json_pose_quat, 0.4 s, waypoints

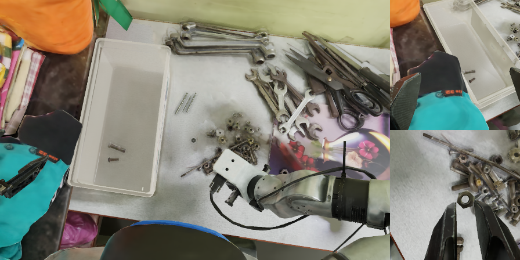R 182 -68 60, 21 41 -89, 89 -46 0, 15. L 158 279 263, 74 -33 -59, -37 -93 5, 82. Camera 98 -2 722, 26 4 -96, 14 -99 0
{"right": {"position": [0.182, -0.068, 0.060], "rotation": [0.124, -0.831, -0.505, -0.200], "gripper": 0.015}, "left": {"position": [0.158, 0.279, 0.263], "rotation": [0.106, 0.878, -0.160, 0.438], "gripper": 0.082}}

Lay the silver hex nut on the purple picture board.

{"right": {"position": [0.246, -0.169, 0.038], "rotation": [0.086, -0.921, -0.312, -0.216], "gripper": 0.000}}
